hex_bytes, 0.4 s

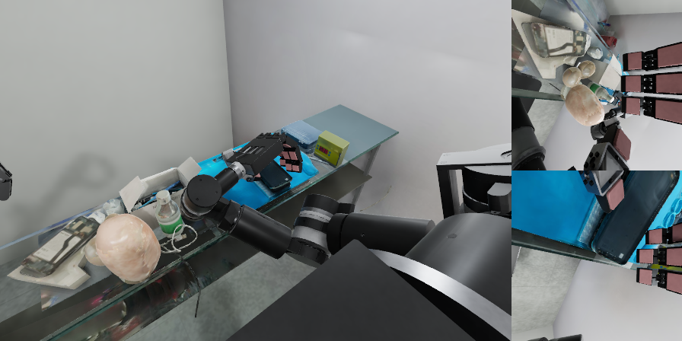R 42 542 598, -4 58 81, 100 -2 6, 70, tips -31 90 161, -3 172 195, -19 187 164, -19 204 134. L -457 313 279, 98 -19 -3, -8 -26 -96, 40, tips -21 -99 156, -32 -139 155, -37 -159 131, -36 -177 103. Base. Head -36 41. Camera 595, 0 66 75, 100 0 0

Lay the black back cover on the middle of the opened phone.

7CD81081B800800800688800800800800800800800800800800800800800800800800800800AD8800800800800800800800800800800800800800800800800800
